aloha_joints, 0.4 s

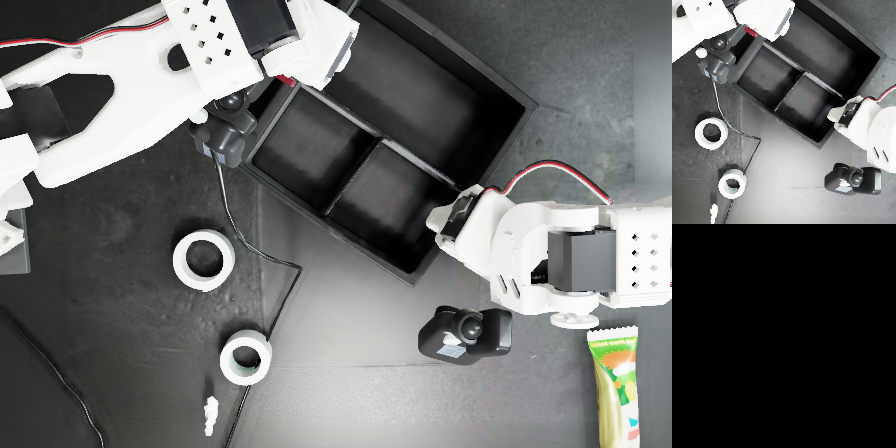R joints -4 50 -48 80 -33, -11 -30 48, 0 24 -97, -55 -81 -20, 10. L joints -21 50 -50 81 -53, 115 52 40, 7 -17 -98, 53 84 -11, 9. Camera 36 62 522, -10 -3 -99, 1 -100 3
[-0.373, 0.868, -0.879, 1.419, -0.925, 0.08, -0.066, 0.881, -0.845, 1.396, -0.583, 0.09]

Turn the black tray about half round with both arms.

[-0.288, 0.824, -0.812, 1.504, -0.584, 0.00, -0.036, 0.860, -0.796, 1.536, -0.280, 0.00]
